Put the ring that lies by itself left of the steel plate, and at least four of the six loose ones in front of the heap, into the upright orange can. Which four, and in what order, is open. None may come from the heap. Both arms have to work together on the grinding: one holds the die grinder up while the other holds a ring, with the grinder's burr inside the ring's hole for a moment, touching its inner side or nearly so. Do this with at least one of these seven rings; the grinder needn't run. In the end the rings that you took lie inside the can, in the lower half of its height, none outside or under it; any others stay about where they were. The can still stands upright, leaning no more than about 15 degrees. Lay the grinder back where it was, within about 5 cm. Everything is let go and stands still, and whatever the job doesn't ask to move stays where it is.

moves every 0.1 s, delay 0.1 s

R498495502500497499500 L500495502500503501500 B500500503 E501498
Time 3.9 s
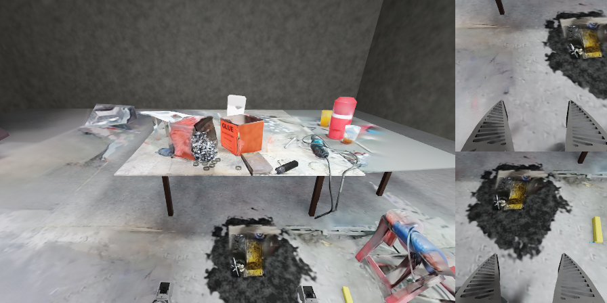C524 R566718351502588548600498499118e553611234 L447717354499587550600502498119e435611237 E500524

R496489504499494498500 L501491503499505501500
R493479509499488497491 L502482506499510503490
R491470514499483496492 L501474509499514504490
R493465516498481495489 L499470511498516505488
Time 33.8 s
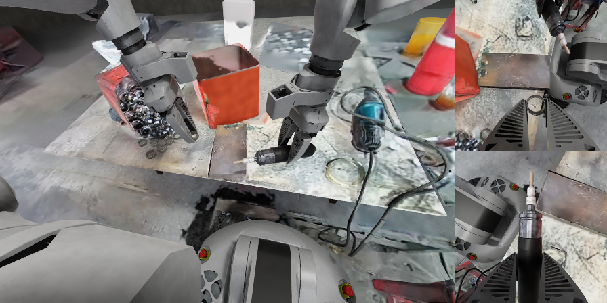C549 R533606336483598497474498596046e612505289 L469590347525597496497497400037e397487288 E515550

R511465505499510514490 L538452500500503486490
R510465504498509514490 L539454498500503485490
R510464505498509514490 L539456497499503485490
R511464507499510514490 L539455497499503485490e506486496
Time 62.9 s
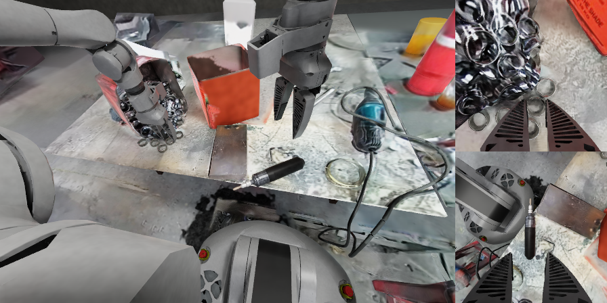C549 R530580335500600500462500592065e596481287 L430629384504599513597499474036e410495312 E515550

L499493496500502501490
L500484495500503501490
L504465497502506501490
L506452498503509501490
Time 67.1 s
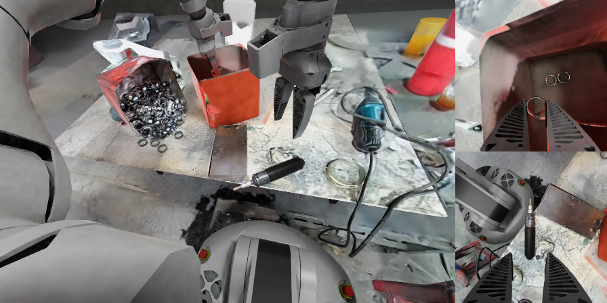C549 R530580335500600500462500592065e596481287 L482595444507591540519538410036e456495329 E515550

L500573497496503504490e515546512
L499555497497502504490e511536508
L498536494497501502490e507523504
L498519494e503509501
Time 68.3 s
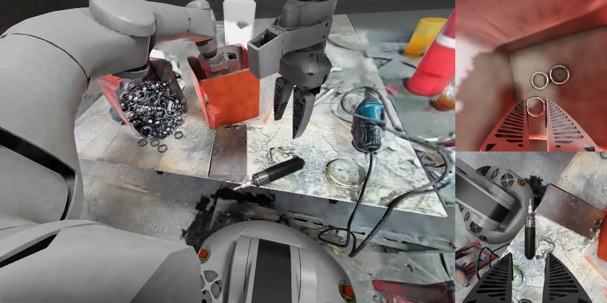C549 R530580335500600500462500592065e596481287 L482622444504593536514535407036e463514334 E515550

L500507500
L500504501501500500518
L500502501501500500518
L500500500500500500514
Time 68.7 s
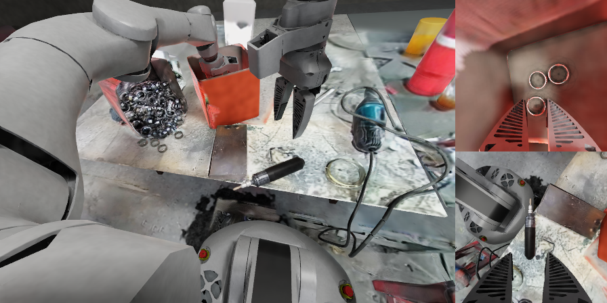C549 R530580335500600500462500592065e596481287 L482625444503593536513536407045e463515335 E515550

hold
L500490500
L500481498
L499463497500500499500
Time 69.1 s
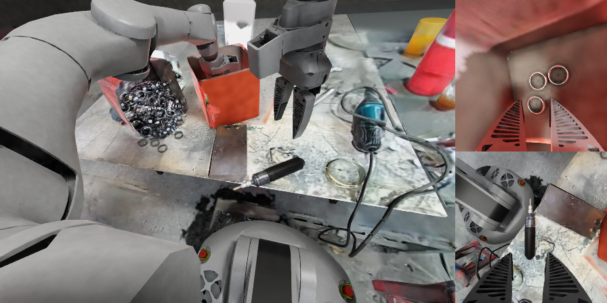C549 R530580335500600500462500592065e596481287 L483623444504593536513536407052e462513334 E515550

L497450495500500498500
L495442492501500497500
L493440489501500497500
L491441483501500496500
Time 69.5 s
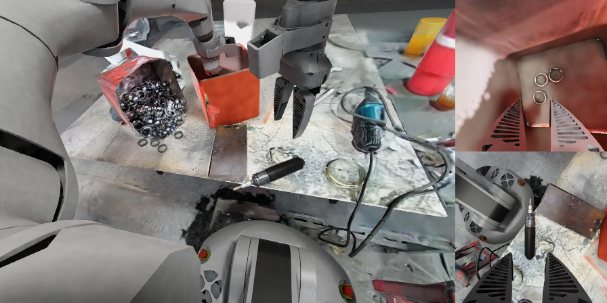C549 R530580335500600500462500592065e596481287 L483605440507593536513535407052e454501331 E515550

L490442479501501496500
L487446472500501496500
L486449468500500495500
L486453463501500494500
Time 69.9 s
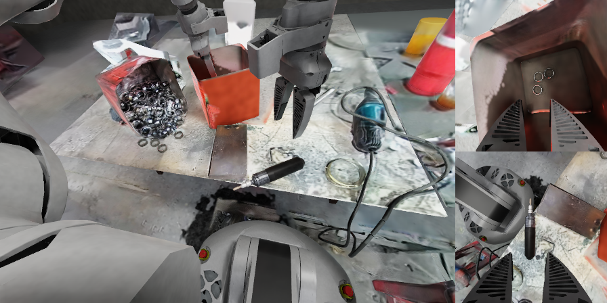C549 R530580335500600500462500592065e596481287 L479585431512593536513534407052e439487323 E515550

L486456460501501495500
L487459457501501495500
L488460455501501494500
L490461454501501494500
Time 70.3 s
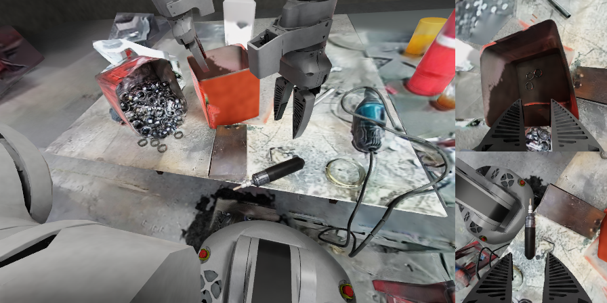C549 R530580335500600500462500592065e596481287 L475569414519591536514533407052e421479310 E515550

L491461455501501494500
L492463456501501494500
L494464457501501494500
L496472467501501495500
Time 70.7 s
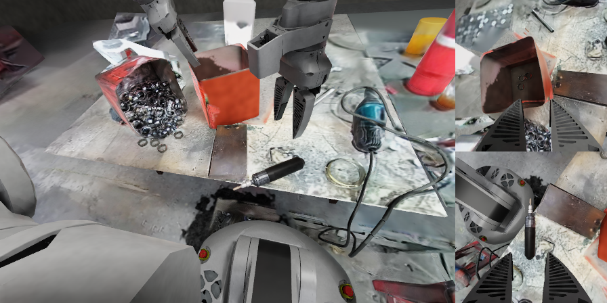C549 R530580335500600500462500592065e596481287 L472556395527590535515532406052e406479295 E515550

L497479477502500496500
L498490489
L499496497e500495494
Le503493497
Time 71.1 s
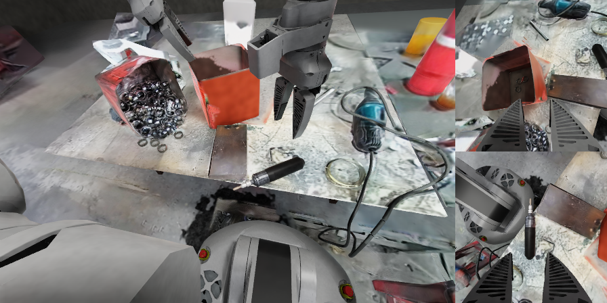C549 R530580335500600500462500592065e596481287 L471550387531588536516532407052e400481288 E515550

L500494502
L500497501
hold
L489522505497500503500e503502507
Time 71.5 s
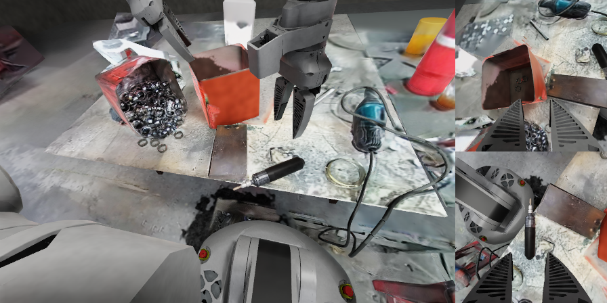C549 R530580335500600500462500592065e596481287 L471549387531588536516533407052e400480288 E515550

L460579509489498509500e506511522
L422644498480497517500e508524537
L445603492485498512500e505519526
L435608473483500514500e504524525
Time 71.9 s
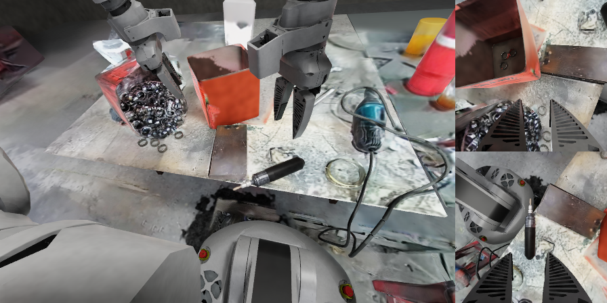C549 R530580336500600500462500592065e596481287 L452583389517596522515520403052e402485296 E515550

L412624454480502518500e504531527
L439590458484501512500e502523518
L468545473491501506500e501513509
L483520488496501503500e501506504
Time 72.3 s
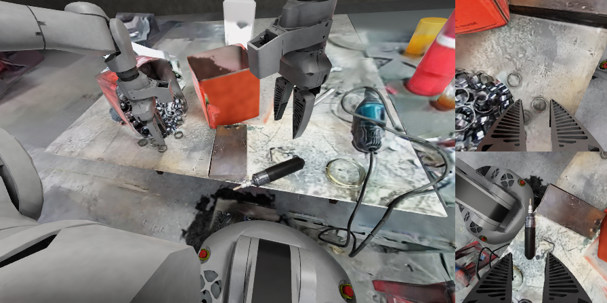C549 R530580335500600500462500592065e596481287 L427619376499600502511502401052e403494304 E515550

L491511492
L498501499
L498500499
L498500499
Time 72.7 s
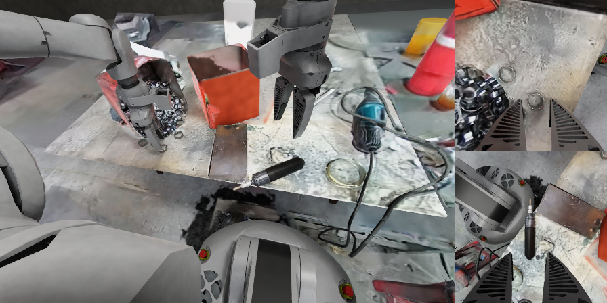C549 R530580335500600500462500592065e596481287 L424623373497600500511500401052e403495305 E515550

L498500499
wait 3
L499504500
L499509500501500501500
L499512501
L499512500
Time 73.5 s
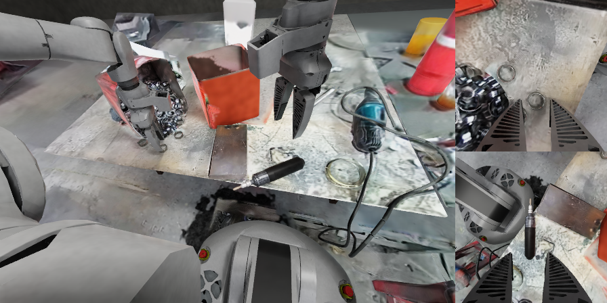C549 R530580335500600500462500592065e596481287 L424625373497600500511500401052e403496305 E515550

L500511500
L501509501
L501505500500499500473
L501502501500500500473
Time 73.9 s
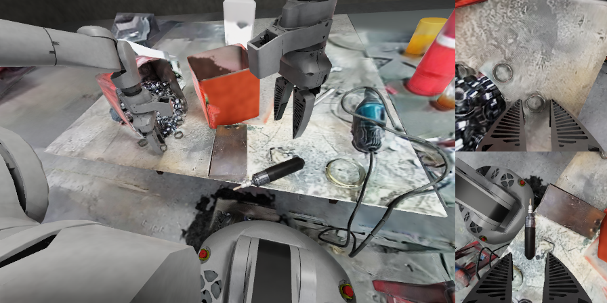C549 R530580335500600500462500592065e596481287 L423629373496600500511500401045e404497306 E515550

L501500501500500500488
L501499501500500500490
L502499501500500500490
L502500501500500500490
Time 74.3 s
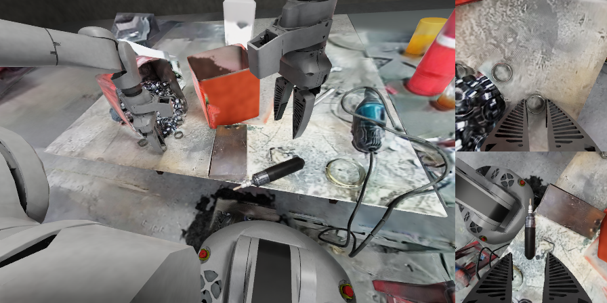C549 R530580335500600500462500592065e596481287 L423629373496600500511500401037e404497306 E515550

L502490501
L502480501501499499490
L508463501
L513451502502499499490
